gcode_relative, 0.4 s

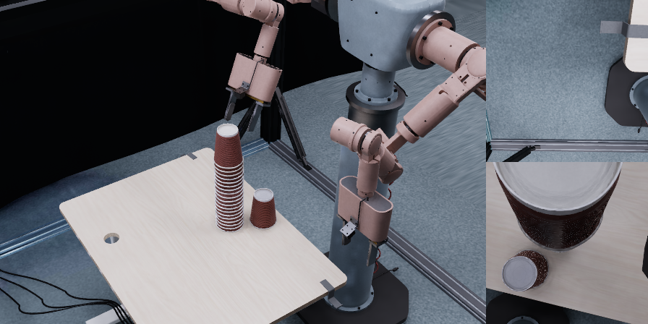R 456 -78 366, 44 13 -89, 28 -96 0, 82. L 424 432 255, 0 2 -100, 4 -100 -2, 82. Camera 1288 1254 1414, -43 -67 -61, -84 54 0

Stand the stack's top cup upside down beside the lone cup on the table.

T1 G91 G1 X43.1 Y9.6 Z39.6 A0.1 B-0.1 C0.0 S82.0
